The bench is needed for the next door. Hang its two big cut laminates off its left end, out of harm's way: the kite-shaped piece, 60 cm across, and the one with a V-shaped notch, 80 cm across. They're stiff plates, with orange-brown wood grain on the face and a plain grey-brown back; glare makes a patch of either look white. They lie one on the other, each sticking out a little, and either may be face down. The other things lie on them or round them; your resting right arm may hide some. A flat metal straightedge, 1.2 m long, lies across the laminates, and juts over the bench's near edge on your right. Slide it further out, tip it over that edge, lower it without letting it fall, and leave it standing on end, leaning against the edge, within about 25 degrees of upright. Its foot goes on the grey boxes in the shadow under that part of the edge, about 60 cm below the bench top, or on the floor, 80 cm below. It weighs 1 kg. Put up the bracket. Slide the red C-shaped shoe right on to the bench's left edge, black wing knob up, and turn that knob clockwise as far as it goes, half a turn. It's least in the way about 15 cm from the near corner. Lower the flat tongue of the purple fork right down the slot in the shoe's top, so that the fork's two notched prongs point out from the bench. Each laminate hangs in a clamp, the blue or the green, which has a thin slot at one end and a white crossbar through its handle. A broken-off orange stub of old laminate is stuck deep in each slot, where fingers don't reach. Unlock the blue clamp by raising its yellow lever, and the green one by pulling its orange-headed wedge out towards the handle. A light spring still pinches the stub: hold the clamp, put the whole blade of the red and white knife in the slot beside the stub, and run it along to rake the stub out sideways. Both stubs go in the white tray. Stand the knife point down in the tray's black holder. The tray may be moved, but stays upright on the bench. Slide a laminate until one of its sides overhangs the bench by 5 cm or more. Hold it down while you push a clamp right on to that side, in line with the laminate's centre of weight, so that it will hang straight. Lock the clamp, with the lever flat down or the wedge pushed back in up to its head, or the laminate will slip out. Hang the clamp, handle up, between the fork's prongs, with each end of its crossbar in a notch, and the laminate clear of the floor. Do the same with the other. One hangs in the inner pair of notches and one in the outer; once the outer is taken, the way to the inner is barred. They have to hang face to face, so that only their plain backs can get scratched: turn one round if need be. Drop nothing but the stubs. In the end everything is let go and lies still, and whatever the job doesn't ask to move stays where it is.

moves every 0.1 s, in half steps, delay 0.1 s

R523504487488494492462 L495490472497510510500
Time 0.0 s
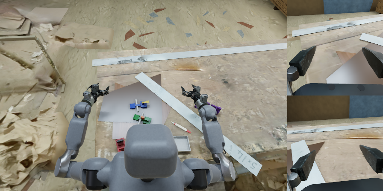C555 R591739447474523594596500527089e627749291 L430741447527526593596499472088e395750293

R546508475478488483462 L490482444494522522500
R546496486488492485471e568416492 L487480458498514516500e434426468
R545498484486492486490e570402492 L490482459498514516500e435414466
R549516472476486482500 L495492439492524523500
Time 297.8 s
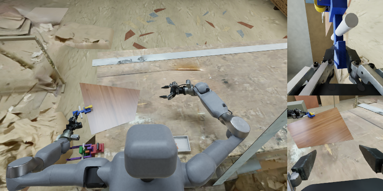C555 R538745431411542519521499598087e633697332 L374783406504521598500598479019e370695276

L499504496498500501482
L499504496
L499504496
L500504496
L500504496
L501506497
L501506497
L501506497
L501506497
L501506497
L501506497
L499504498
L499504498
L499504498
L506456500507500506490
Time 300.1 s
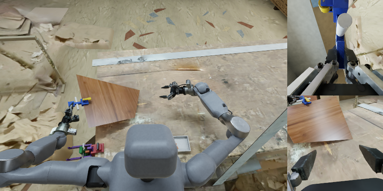C555 R538745431411542519521499598087e633697332 L378742407501515599472595486012e376660276

L529370512496504521490e551400465
L529364512497504520490
L529368512496504521490
L531368513496504523490
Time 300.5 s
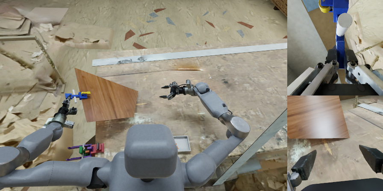C555 R538745431411542519521499598087e633697332 L381719408499523597458588479012e388639270

L531368513497502525490
L534370515495504526490
L536370516495504526490
L537370518495504526490
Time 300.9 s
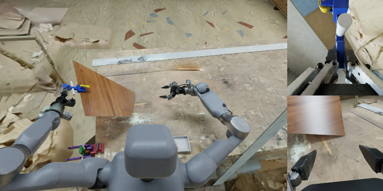C555 R538745431411542519521499598087e633697332 L386696410495530595443577473012e403624265

L540372519494504528490e574456470
L541370522495502530490e573462477
L544366523495502530490
L554372528494504533490
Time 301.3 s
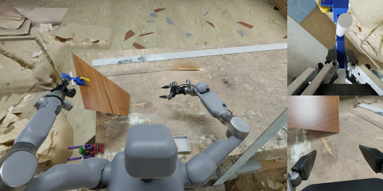C555 R538745431411542519521499598087e633697332 L393675413489537592429562467012e420614262

L558378533494504533490
L566390536492504533490
L568394540491506536490e548482518
L571398543491508536490e525490520
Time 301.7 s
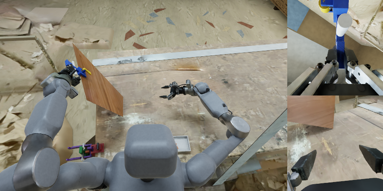C555 R538745431411542519521499598087e633697332 L404656418481542589416539463012e435608264

L572400545491510536490
L573410548494514533490
L569414550497514529490e500496537
L555432541498512522490e473504530
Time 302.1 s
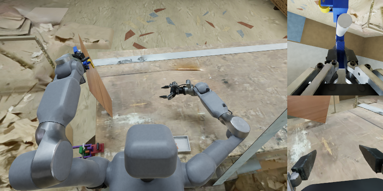C555 R538745431411542519521499598087e633697332 L416642426475545586407514466012e440605271

L553440537501514513490
L542448531501512513490
L537448528500512515490e482504524
L518444519502516510490e456512513
